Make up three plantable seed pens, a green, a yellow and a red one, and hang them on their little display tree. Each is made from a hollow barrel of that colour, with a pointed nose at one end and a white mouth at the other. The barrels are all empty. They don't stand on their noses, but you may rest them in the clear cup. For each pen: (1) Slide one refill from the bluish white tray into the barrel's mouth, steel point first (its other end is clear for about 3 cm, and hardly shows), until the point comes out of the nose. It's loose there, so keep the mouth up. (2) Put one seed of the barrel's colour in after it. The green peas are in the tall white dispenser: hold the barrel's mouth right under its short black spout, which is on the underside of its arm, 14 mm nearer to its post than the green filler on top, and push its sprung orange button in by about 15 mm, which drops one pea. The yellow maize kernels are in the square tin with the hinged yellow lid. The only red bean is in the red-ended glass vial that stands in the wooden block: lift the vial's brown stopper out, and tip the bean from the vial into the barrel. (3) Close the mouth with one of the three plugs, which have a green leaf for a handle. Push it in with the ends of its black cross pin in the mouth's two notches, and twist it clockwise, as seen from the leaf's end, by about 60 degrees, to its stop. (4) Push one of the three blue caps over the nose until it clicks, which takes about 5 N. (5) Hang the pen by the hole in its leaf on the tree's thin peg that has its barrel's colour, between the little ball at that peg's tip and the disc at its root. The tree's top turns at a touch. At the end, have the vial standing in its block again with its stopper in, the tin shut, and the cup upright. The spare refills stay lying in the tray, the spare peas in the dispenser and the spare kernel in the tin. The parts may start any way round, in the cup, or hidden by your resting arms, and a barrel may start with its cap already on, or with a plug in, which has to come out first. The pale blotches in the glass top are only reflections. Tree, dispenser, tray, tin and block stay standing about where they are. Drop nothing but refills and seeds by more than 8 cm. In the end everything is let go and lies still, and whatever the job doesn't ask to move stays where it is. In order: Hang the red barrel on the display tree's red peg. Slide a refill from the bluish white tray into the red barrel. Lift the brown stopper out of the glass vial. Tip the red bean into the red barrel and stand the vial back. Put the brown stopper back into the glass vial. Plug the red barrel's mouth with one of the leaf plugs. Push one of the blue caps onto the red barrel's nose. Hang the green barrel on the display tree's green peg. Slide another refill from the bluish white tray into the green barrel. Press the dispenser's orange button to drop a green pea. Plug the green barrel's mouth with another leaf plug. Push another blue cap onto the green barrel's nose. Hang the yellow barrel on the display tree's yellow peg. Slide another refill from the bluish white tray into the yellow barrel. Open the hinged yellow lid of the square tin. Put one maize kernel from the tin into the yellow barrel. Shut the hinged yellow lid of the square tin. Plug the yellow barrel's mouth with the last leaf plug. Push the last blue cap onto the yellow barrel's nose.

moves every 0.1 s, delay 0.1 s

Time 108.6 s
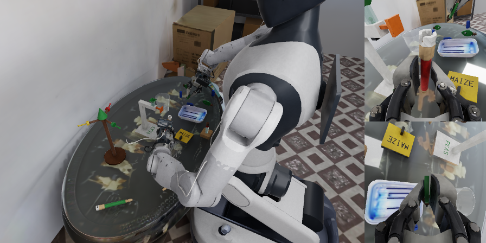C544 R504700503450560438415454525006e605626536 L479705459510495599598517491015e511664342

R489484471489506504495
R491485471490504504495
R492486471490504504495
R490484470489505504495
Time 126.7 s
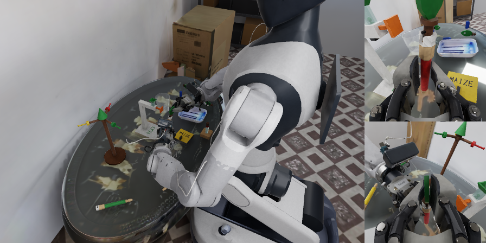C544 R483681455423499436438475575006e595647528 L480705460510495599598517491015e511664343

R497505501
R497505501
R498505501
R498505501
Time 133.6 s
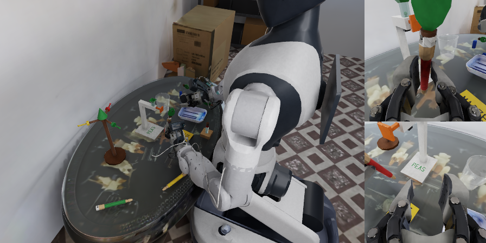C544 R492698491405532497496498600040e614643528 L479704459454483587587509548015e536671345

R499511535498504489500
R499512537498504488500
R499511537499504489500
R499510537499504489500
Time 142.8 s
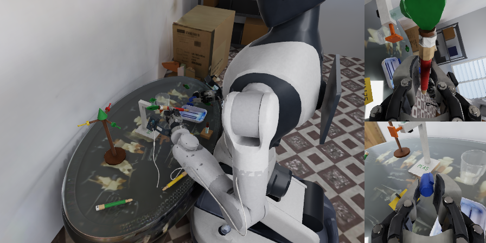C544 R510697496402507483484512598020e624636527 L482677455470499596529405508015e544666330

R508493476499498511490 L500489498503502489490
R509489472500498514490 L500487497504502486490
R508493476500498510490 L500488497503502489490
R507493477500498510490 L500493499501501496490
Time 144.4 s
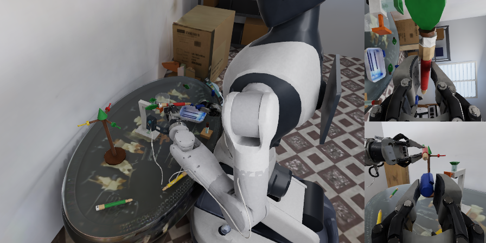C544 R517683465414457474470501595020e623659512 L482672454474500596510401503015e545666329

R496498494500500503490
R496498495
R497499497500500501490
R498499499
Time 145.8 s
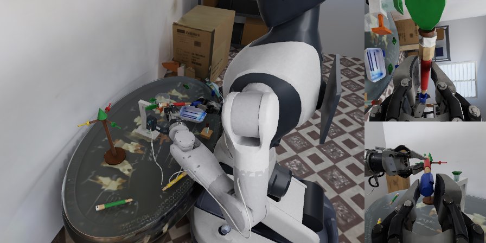C544 R513677463415454473470500595020e622659512 L482672454474500596510401503015e545666329

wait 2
R499498502
R499498503
R497498502
R495498500
R495498499
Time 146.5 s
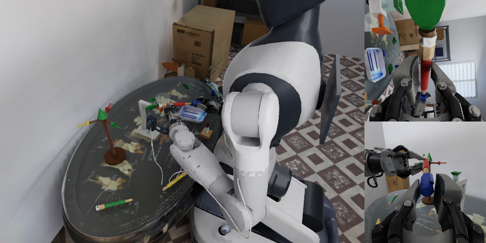C544 R512677463415454473470500595020e621659513 L482672454474500596510401503015e545666329

R495498498
R494498498
R495498498
R495498498
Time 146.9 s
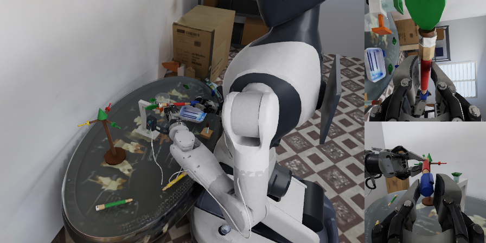C544 R510676463415454474470500595020e620660512 L482672454474500596510401503015e545666329

R494499498
R496499499
R496499499
R494499498
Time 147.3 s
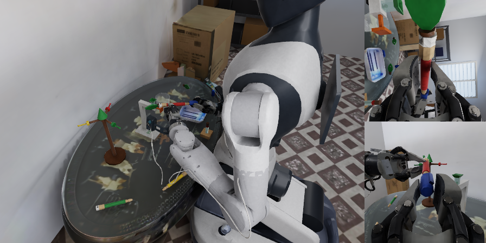C544 R508675462415454474470500595020e619661512 L482672454474500596510401503015e545666329

R495499498
R495499499
R494499499
R495499499
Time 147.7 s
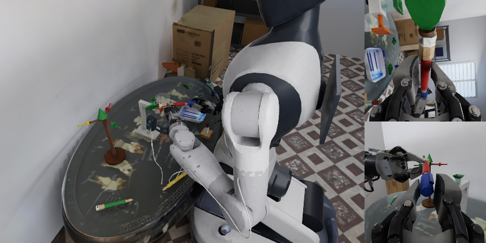C544 R506675461415454473470500595020e618662511 L482671454474500596510401502015e545666329

R498499499
hold
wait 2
R495499499
R492498498
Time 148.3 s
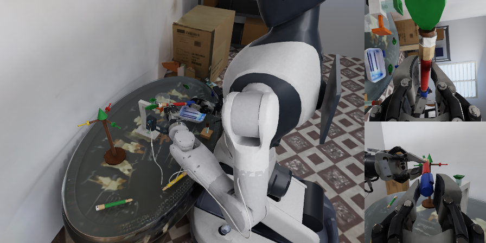C544 R505675461415454473470500595020e618662511 L481671454474500596510401502015e544666329

R492498498
R496499499
R496499499
R494499498
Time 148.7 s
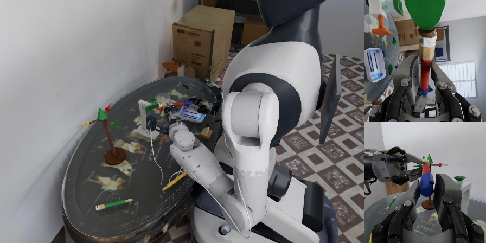C544 R503674460415454473470500595020e616663510 L481671454473500596510401502015e544666329

R492498497 L502501500
R493498497 L504501501
R496498498 L506501502
R497499499 L508501503
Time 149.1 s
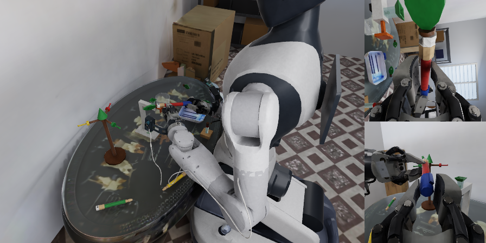C544 R501674460415454474470500596020e615664510 L479671453471500596511401503015e544666329

R498499499 L508501503
R498499499 L508501503
R498499499 L509501503
R498499499 L509501503
R498498499 L509501503
R498498499 L509501503
R501499500 L509501503
R504499501 L509501503
R506500502 L509501503
R507500502 L507501502
R506500502 L505501502
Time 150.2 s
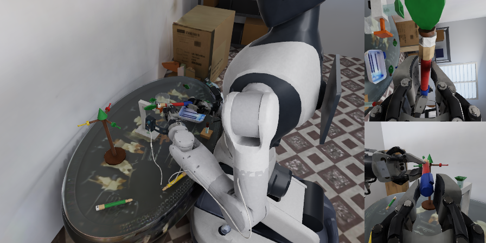C544 R502674460415454473470500595020e616664510 L481671454473500596510401503015e544666329

R503500502500500501521 L503500501
R501500501500500501521
R500500501500500500518
L498499500
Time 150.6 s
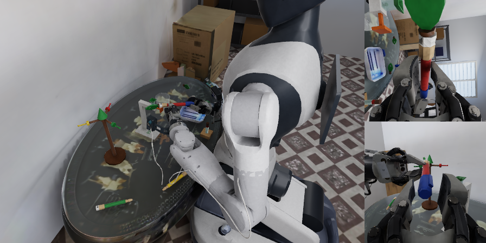C544 R503674460416453473470500595037e617663510 L482672454474500597510401503015e545666329

L498499500
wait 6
R510504503 L489488499498497504490
R519507506 L480477499496495508490
R524511507 L476467500496495510490
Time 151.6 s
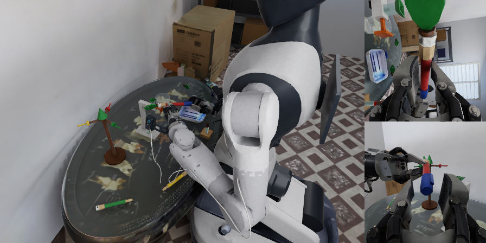C544 R505675461416453473470500595039e617662511 L479670454471502596513401506015e544666329

R517508504500500498500 L483476500497497507490
R498508497501501496500 L483476500497497507490
R483505491501502495500 L479475500495495509490
R478503488501503495500 L475468500495494511490
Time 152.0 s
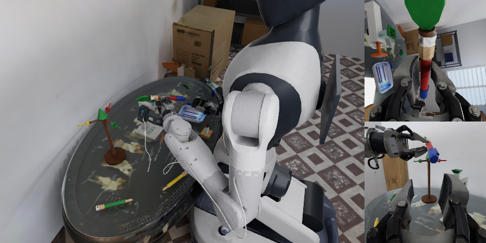C544 R508678462414457474471500596039e620660511 L471660454465505594523404513015e539667331

R486500492501502497500 L484478500497497507490
R481501490501501497500 L483480500497497507490
R472503487502502495500 L477479500494495509490
R467502485501503494500 L474472500494495511490
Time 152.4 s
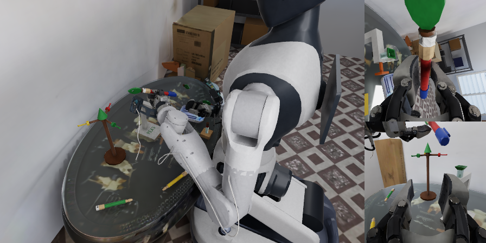C544 R500680458410464476474500597039e617664509 L463652454459507591532408522015e532667333

R468501485501503494500 L474473500494495511490
R467501484501502495500 L473477500493495511490e476498512
R468501484502502495500e482515483 L474478501493495511490e477497512
R481501491501501497500e491510488 L471480501493494511490
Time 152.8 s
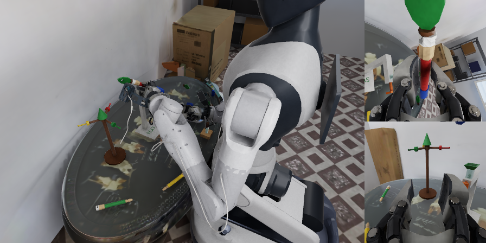C544 R487681452406473478477500597039e610669505 L452643453450509586543416534015e522666337

R493498498 L469481501492494512490
R499501501 L476487501493495509490
L474489501492495510490
L470491501490494511490
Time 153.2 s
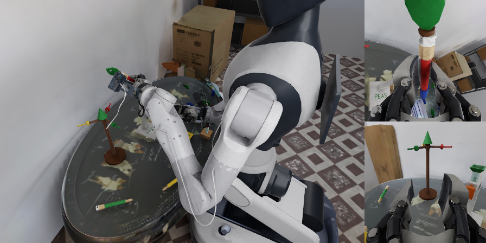C544 R484681451406474479478500598039e608671502 L441636453441510580551428546015e512664340

L475492501493495509490
L476495502492495509490
L469498501489494511490
L476498501492496508490
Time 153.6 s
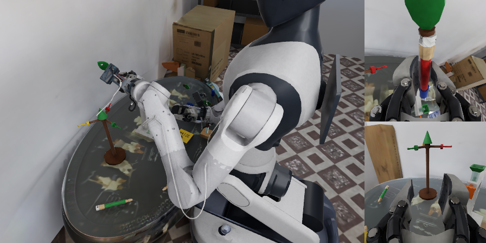C544 R484681451406474479478500598039e608671502 L429633453433510574556442559015e503660342

L475501501492495508490
L469504500489493511490
L476504500492495508490
L476507501492495507490e492495508
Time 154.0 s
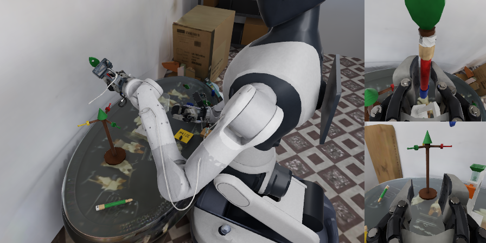C544 R484681451406474479478500598039e608671502 L418633453426510567557458570015e496655345

L469510501490494510490
L476509501492496507490
L477512501491495507490
L472514501489494509490
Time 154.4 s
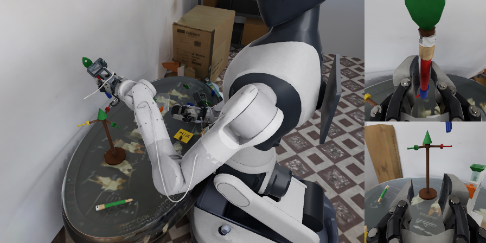C544 R484681451406474479478500598039e608671502 L408635453420508560556473578015e493653348

L475515501491495507490
L481521502493496506490
L484529504493496506490
L490527503494497503490
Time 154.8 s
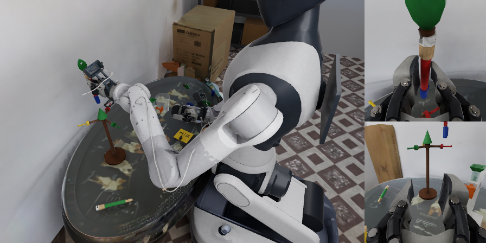C544 R484681451406474479478500598039e608671502 L398643453415505552551490585015e490652352

L505522506
L516518509
L525516510
L528507507
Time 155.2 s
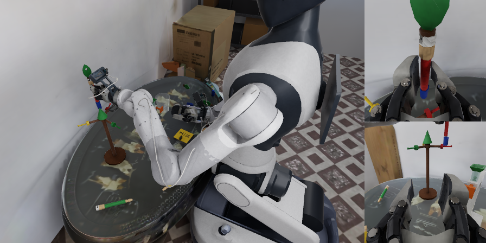C544 R484681451406474479478500598039e608671502 L401650455414506550550493586015e492653354

L529501504
L530502501e514511494
L529503496e516512491
L528503493
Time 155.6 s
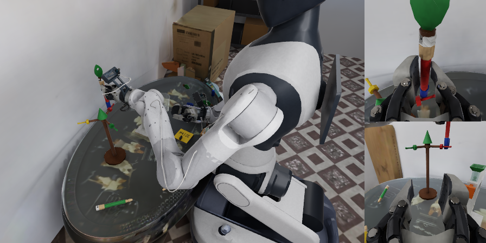C544 R484681451406474479478500598039e608671502 L413650456414506551550493586015e496657351

L525502488
L524502486
L522503482e519509482
L520502481e522510482
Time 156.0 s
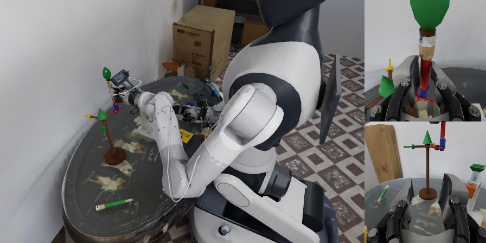C544 R484681451406474479478500598039e608671502 L421650451414506551550493586015e501659346

L515503476
L513502475
L509502473
L506501472e520502477
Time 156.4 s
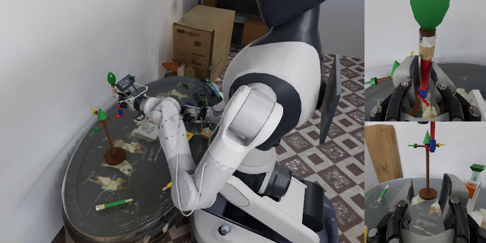C544 R484681451406474479478500598039e608671502 L427650443414506551550493586015e508661338

L502501472e521502479
L499502471
L512501476
L526500481
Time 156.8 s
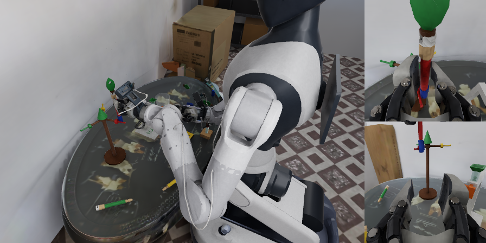C544 R484681451406474479478500598039e608671502 L429651432414506551550493586015e515661330

L532510487500499500490
L531521489500497499490e536508494
L521520494499498498490e532510500
L510525493500496498490
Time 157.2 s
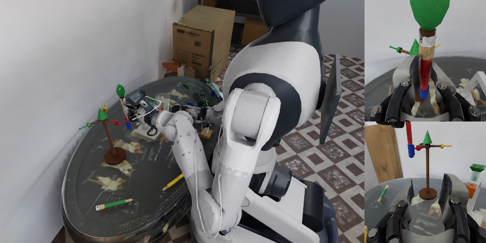C544 R484681451406474479478500598039e608671502 L439654427413506548548493588015e524662325

L503530489500493500490
L504541489500492498490
L504530494500495498490e528509512
L503529493499495499490e530509514
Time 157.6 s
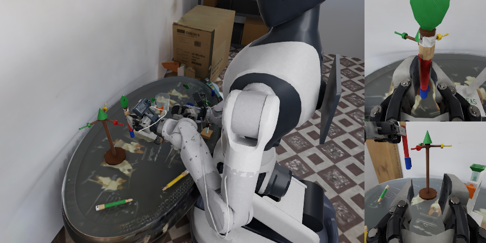C544 R484681451406474479478500598039e608671502 L441665424409505541540493591015e533665327

L501533489500493499490
L502541488499492498490
L502530492499494499490
L500530496500496499490e520505517
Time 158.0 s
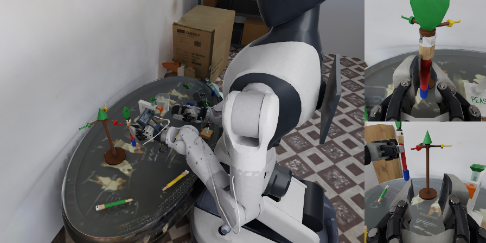C544 R484681451406474479478500598039e608671502 L442676420405505532532493595015e542668333

L498534498500497499490e520506520
L497539495499496498490
L498529496499497499490
L495521501
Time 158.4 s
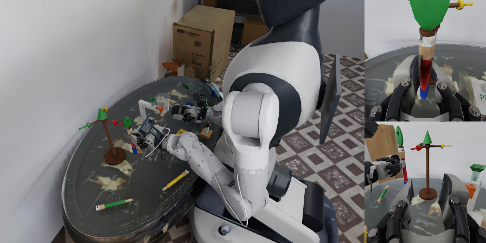C544 R484681451406474479478500598039e608671502 L441688419404506528527493596015e547670339

L492516504
L492513504
L493511503
L494509503
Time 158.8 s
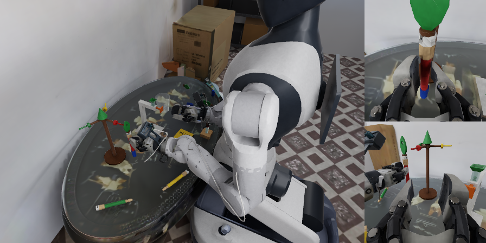C544 R484681451406474479478500598039e608671502 L439694420404506527527493596015e546671343

L495508502
L496507502
L496506502
L496506502
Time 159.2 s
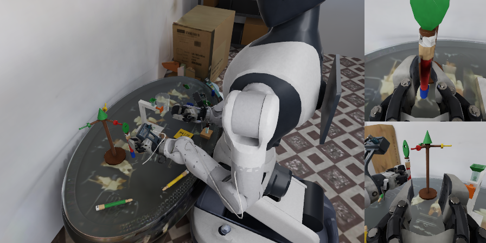C544 R484681451406474479478500598039e608671502 L437697421404506527527493596015e545671345

L497505502
L499504501
hold
hold
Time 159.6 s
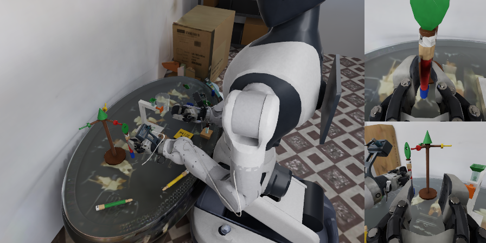C544 R484681451406474479478500598039e608671502 L436699422404506527527493596015e544672347

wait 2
L499501504
L498503509
L498502507
L500501503
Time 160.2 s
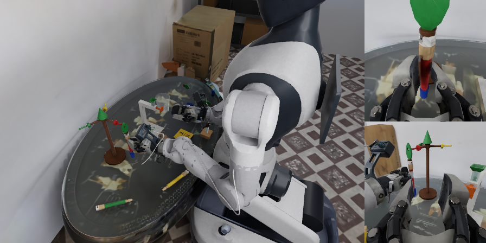C544 R484681451406474479478500598039e608671502 L435699424404506527526493596015e543672348

L498500503
L495500504
L494499505
L494500505
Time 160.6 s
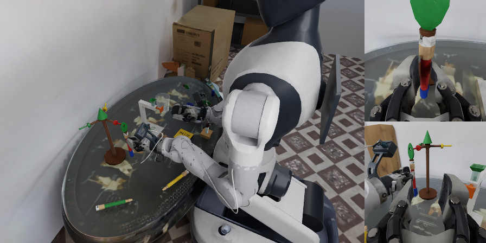C544 R484681451406474479478500598039e608671502 L434699425404506527527493596015e542672350

L493501505
L492501504
L494501502
L494501502
